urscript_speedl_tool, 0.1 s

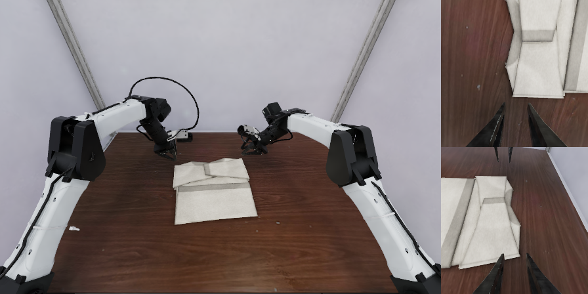R 99 507 595, -75 67 5, -1 -9 100, 33. L -188 506 560, 33 94 3, 14 -2 -99, 34. Camera 575, 0 63 77, 100 0 0

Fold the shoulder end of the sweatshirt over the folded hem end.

speedl(in_tool([-0.009, -0.002, 0.004, 0.00, 0.00, 0.00]), a=5) # right
rq_move(168) # right
speedl(in_tool([-0.002, 0.003, 0.001, 0.00, 0.00, 0.00]), a=5) # left
rq_move(162) # left
